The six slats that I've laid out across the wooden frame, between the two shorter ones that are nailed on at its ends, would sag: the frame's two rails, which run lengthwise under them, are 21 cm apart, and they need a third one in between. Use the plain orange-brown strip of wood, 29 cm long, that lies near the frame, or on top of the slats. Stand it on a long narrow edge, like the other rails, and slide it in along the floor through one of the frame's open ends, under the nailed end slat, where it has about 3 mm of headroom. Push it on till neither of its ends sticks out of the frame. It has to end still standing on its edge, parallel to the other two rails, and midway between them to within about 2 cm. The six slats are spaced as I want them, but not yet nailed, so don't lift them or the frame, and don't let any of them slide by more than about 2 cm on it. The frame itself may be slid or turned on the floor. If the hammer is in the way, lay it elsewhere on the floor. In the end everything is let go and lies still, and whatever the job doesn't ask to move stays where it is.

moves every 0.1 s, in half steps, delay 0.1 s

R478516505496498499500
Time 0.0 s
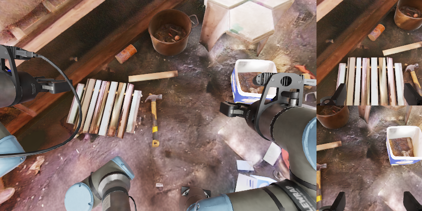C572 R550621289505589545599500489088 L411615310507586551599501485088

R456532513492496501500
R420560522484494500500
R402576528482494500500
R384588532480492499478
R383590533479492501478
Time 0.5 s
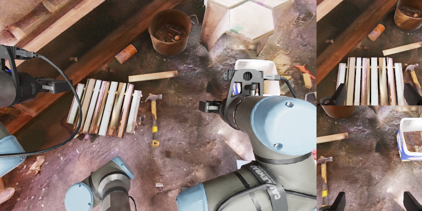C572 R533634293503594535600500493087 L411615310507586551599501485088

R381590535479492501479
R381590535479492501495
R383590533479492501500
R383588533477492499500
R383590533477492499500
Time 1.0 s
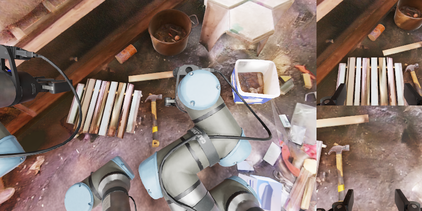C572 R506655301501598518600499500066 L411615310507586551599501485088

R381588535479492501500
R388596533482492500500
R392602531482494500500
R416614524484494500500
R432620520487496500500
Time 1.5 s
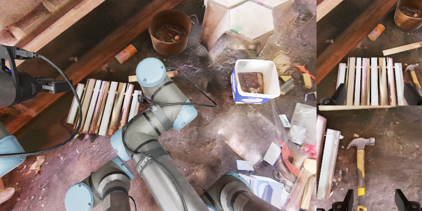C572 R483675307500600504600500505066 L411615310507586551599501485088

R464600509494498501500
R482578503
R497538500
R499518502
hold
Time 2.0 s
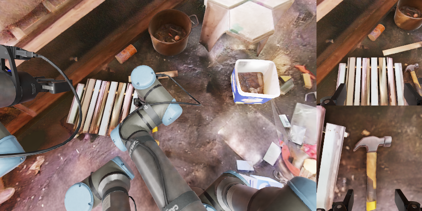C572 R477692309500600500600500506066 L411615310507586551599501485088

hold
R499520502
R499542502
R498572499
R498588499
R498596499
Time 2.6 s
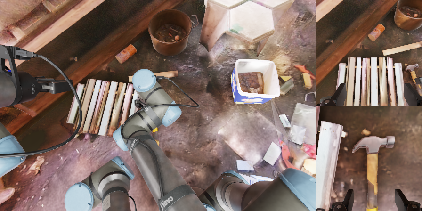C572 R476703309500600501600500506066 L411615310507586551599501485088

R500594500
R501574498
R501558498
R500538500498498499460
R500532500498498499460
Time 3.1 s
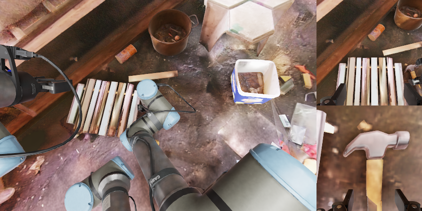C572 R476719309500600500600500506065 L411615310507586551599501485088

R500516500500500500460
R500506500500500500460
R501502498500500500465
R500500500500500500473
R500500500500500500473
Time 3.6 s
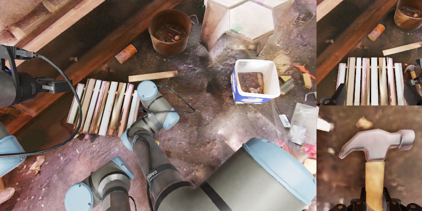C572 R476721309500600500600500507027 L411615310507586551599501485088

R500500500500500500473
R500500500
hold
R501498498
R501488498
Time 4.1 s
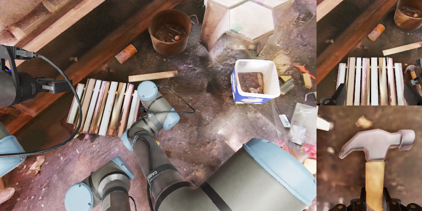C572 R476721309500600500600500507027 L411615310507586551599501485088

R501488498
R499490502
R497496503
R499498502
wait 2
R500470500 L514518514497486497500
R502444501 L528536528492474494500
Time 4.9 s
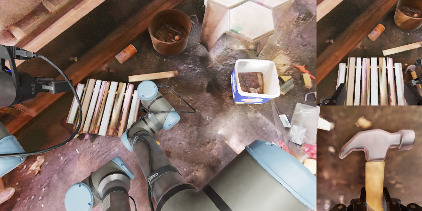C572 R477719309500600500600500507027 L411615310506586551599501487088

R534422502 L555566550487452487500
R568424502 L566582562484442485500
R615450501 L578594572483432483478
R636480500 L577596573483432483478
R653502499 L580596573483430483479
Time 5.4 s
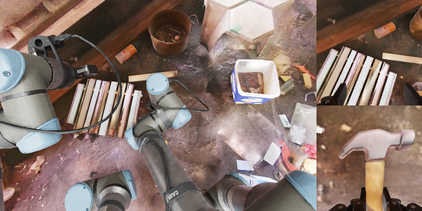C572 R494706309500600500600500507027 L426633324495592540594491532070

R652502500 L579592575483430483500
R652502500 L579592575483430483500
R651500502 L579592575484430485500
R651500502 L580594573484430485500
R651500499 L580592573483430483500
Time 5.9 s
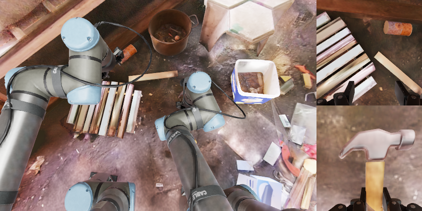C572 R525706309500600500600500507027 L442653339490596525565488575066

R636518500 L578594572483432483500
R622538499 L580596573483432483500
R577560501 L577604570483434483500
R540568499 L575610569483436483500
R507558498 L561618555487448487500
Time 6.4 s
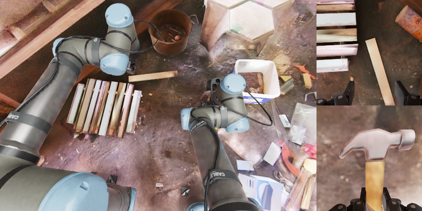C572 R551715309500600500600500507027 L462678357496600505510496599066

R504542498 L551620545490458490500
R503520500500500500539 L528598523495476493500
R503510500500500500539 L514578511497488497500
R501502498500500500539 L503538503
R501502498500500500531 L500518500
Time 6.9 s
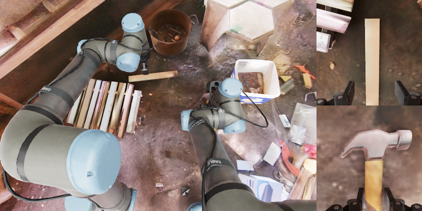C572 R552720309500600500600500507041 L468697363500600500491500600066

R501502498500500500519
R500502500500500500507
hold
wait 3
R500472500 L500524500
R500444500 L500548500
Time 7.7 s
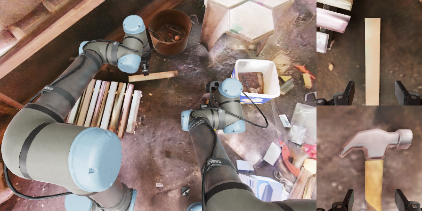C572 R552720309500600500600500507066 L468699363500600500491500600066

R494394501501498498500 L500582500
R490370500501494498500 L498598499
R464358494511476493500 L498592499
R442370486517460488500 L500574500
R414400476525444485476 L500548500
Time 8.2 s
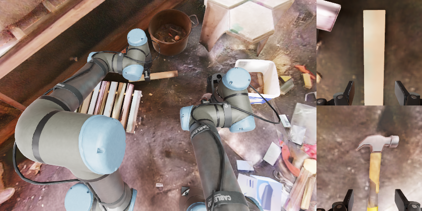C572 R546693308504600505598495519066 L468717363500600500491500600066

R405424474525438482476 L500536500
R398448471529434480477 L500518500500500500460
R398452473529432480492 L500510500500500500460
R399456472529434480500 L500502500500500500460
R398454473526434480500 L500502500500500500460
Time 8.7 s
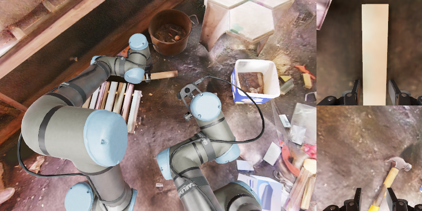C572 R524679301509595530574473562042 L468721363500600500491500600036

R398454471529434480500 L500502500500500500464
R396454472528432482500 L500502500500500500464
R399456472528434482500 L500502500500500500464
R401456473526436480500
R421466477521448484500
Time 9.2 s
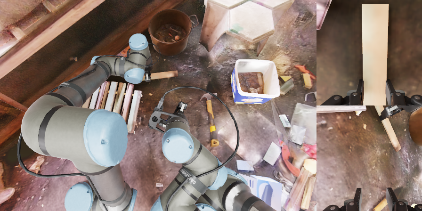C572 R503670296502586552534451580042 L468721363500600500491500600036

R437474482517460488500
R471488492509480495500
R487494497504492498500
hold
hold
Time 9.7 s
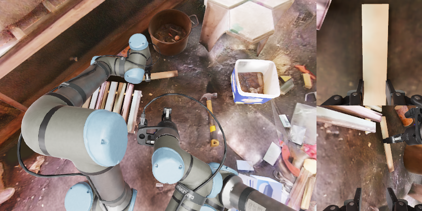C572 R493666293495580559513442580042 L468722363500600500491500600036

hold
L500476500
L500450500
L502404501
L500378503
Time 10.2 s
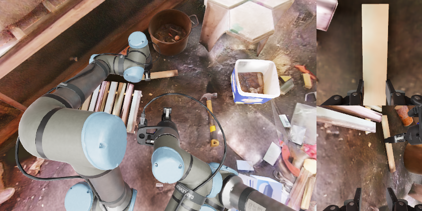C572 R493666293495580559513441580042 L468717362500600500491500600036

L499360492496502499490
L496360479490504500490
L491382438469508500490
L486408403455512502490
L480444373439516502490
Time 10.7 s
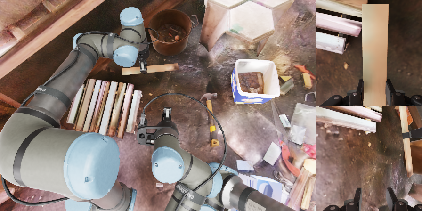C572 R493666293495580559513442580042 L467689355499599487494513599036

L478464366438516501490
L476480365435516501490
L478484363433516502490
L480484370436516502490
L480484375439516502490
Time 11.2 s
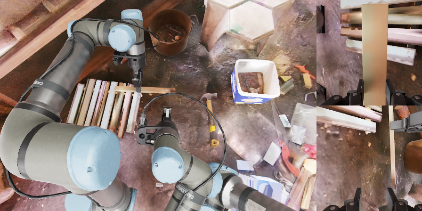C572 R493666293495580559513442580042 L461682324493580440505560580036

L485488405453512500490
L489492429465508502490
L494496467484504500490
L497498485493502499490
hold
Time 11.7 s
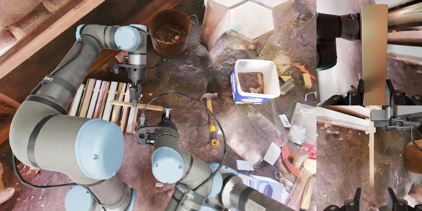C572 R493666293495580559513442580042 L459680307487559420509581558036

hold
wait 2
R500520513
R498542527497500500500
R498562540
R497562542
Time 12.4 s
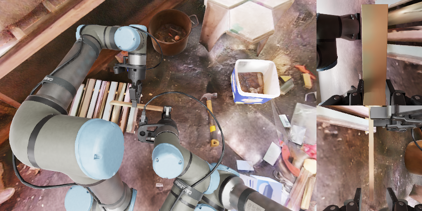C572 R492670296495581559513442580042 L459680307487558420510581558036

R498554537498500499460
R499548530498500499460
R499528517498500499460
R501514506500500500474
R500502500500500500489
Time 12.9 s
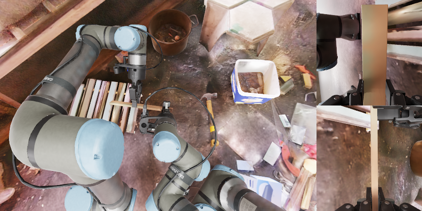C572 R492680303495581558512443581011 L459680307487558420510581558036

R500500500500502500490
R500502500500500500490
R500502500500500500490
L502500501502500501530
L502498501500500500530
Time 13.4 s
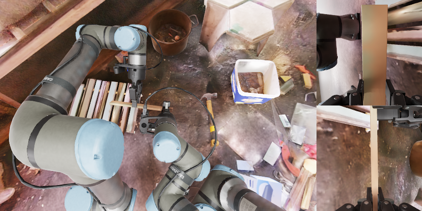C572 R492680303495581558513443581010 L459680307487559420510581558036

L503488518500500500530
L505476532500500500522
R522512495487500503490 L508460560503500500509
R546524491475500503490 L509448574506500499500
R588546484454502506490 L506436590521500496500
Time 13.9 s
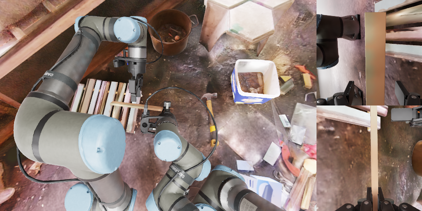C572 R496682302495585552513449585010 L460673316487560421510580560066

R609558480441502506490 L502432595535500495500
R623570476434502508490 L498434591541500494500
R617574477436500509490 L497438586538500495500
R584592483452500508490 L496454561529500496500
R552606491468500505490 L499466546521500496500
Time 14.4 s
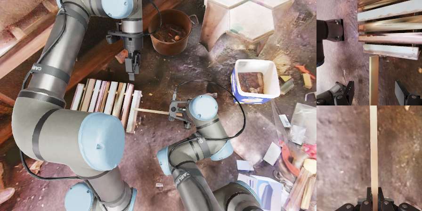C572 R520698297489599508516494599010 L460658335490580440513560579066

R514602496486500501490 L499484520511500499500
R501588498493500499490 L500494510
R494560501
R496544499
R498520499
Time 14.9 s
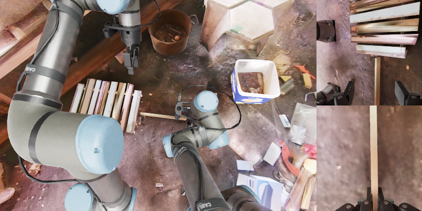C572 R521716297489599501516500599010 L460656338491583444513556582066

R498508499
hold
hold
R487500503
R475502505500502500490
R464502507
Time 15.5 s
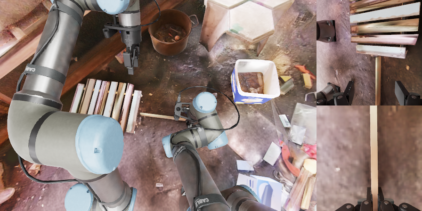C572 R519717297489599501516501599010 L460656338491583444513556582066

R461502507
R448500509
R439500512
R421500515
R409502516
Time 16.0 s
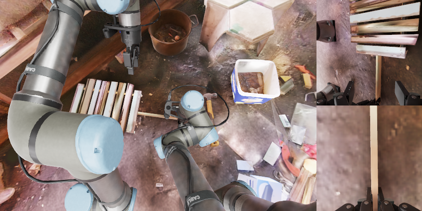C572 R508718299489599501517501599010 L460656338491583444513556582066

R401502517
R401502517
R402500516
R401500517
R419500514
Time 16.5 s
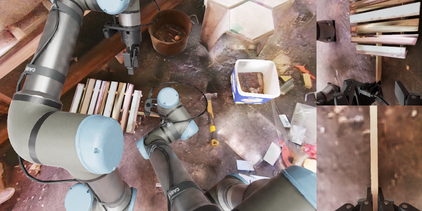C572 R486718303489599501517501599010 L460656338491583444513556582066

R437502511
R468502505500500500516
R486502501500500500516
R511500499502500510516
R523500498504500521507
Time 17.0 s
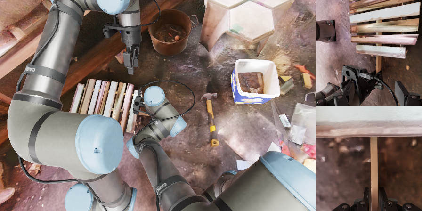C572 R476718304488599502516500599026 L460656338491583444513556582066

R542498493507500539500
R550496492508500548500
R557496490509500552500
R556496492508500550500
R543500491507500539475
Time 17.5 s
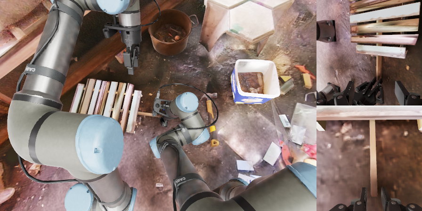C572 R487717302454589507516500599026 L460656338491583444513556582066

R533500494504500529475
R515500497503500513476
R508500499501500506491
hold
hold
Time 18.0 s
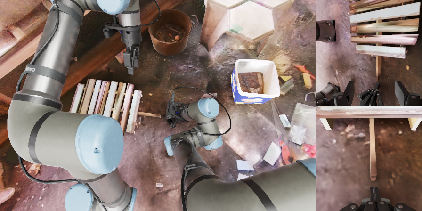C572 R491717302443582509516500599000 L460656338491583444513556582066

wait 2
R487500503
R475502505
R460502508502500504500
R457502509502500507500
R436502509504500521500
R420502512504500529500
R406504514505498535500
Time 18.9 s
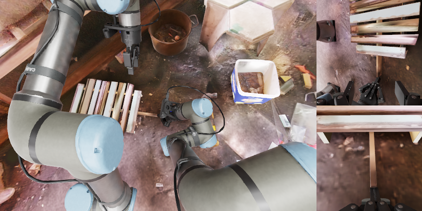C572 R478718304435575511516500599000 L460656338491583444513556582066

R408504515506498533500
R415504513506500531500
R421504511504500529500
R438502509502500517500
R450502508499500507500
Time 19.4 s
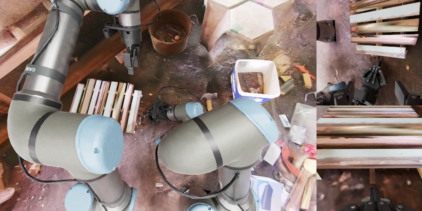C572 R460719307419557513516500599000 L460656338491583444513556582066

R461500507
R462500505
R477500502
R489500501
hold
